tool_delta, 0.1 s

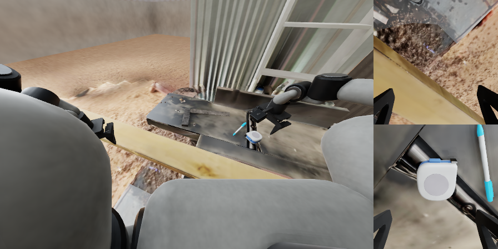R 356 372 351, 1 100 -1, -39 2 92, 89. L -307 332 216, 0 100 -1, -91 0 -41, 89. Base. Camera 476, 0 72 69, 100 0 0

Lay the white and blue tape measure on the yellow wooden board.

R505502528500501499500 L500500500500500500500 B500500500
